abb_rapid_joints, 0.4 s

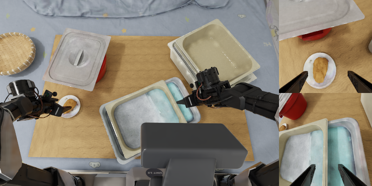R joints 25 99 -66 23 14 3, 321 -142 158, 9 45 -89, 39 -84 -38, 42. L joints 26 93 -52 18 -22 50, 314 406 137, 30 -14 -94, -48 -88 -2, 70. Camera 178 52 763, 29 0 -96, -1 -100 0
T_ROB_R: MoveAbsJ [25.2,98.5,-65.6,22.9,14.0,3.0], vmax, fine, tool0;
T_ROB_R: g_MoveTo 41.5;
T_ROB_L: MoveAbsJ [25.7,93.2,-52.3,17.9,-22.2,49.8], vmax, fine, tool0;
T_ROB_L: g_MoveTo 69.8;

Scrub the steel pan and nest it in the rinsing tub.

T_ROB_R: MoveAbsJ [28.3,105.9,-61.9,12.2,12.6,6.4], vmax, fine, tool0;
T_ROB_R: g_MoveTo 42.1;
T_ROB_L: MoveAbsJ [25.8,105.3,-48.1,2.6,-22.3,49.9], vmax, fine, tool0;
T_ROB_L: g_MoveTo 70.9;
